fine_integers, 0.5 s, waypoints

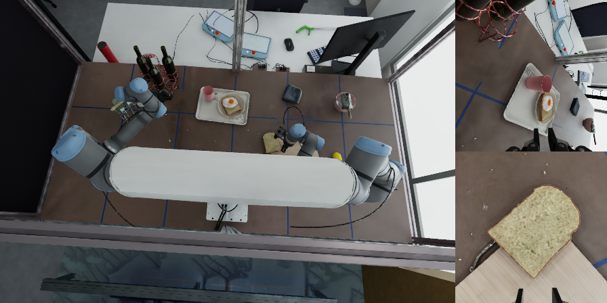R 352 -354 86, 0 0 -100, 88 -48 0, 40. L 568 393 283, 37 -65 -67, 33 -58 74, 17. Camera -143 13 1584, 28 1 -96, 5 -100 1
35196,-35401,8569,-27030,-15962,30,4014,56802,39333,28312,22421,5933,2611,1740

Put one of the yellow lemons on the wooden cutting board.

36582,-57542,8039,-30556,-8027,175,4041,56806,39330,28312,22430,5924,2609,1788
